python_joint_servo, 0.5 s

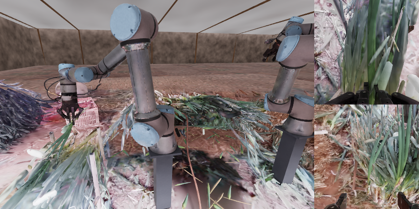R joints 46 -127 110 -95 -70 -42, 375 -501 563, 49 0 -87, -4 100 -2, 88. L joints 142 -81 113 -118 -82 45, 164 937 251, -14 4 -99, -13 99 6, 11. Camera -711 627 628, 93 -19 -32, -20 -98 0
right.servo_j([0.797, -2.217, 1.927, -1.653, -1.223, -0.736])
right.gripper.move(0.088)
left.servo_j([2.479, -1.416, 1.970, -2.068, -1.425, 0.779])
left.gripper.move(0.011)

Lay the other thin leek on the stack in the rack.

left.servo_j([2.513, -1.195, 2.079, -2.392, -1.417, 0.821])
left.gripper.move(0.000)
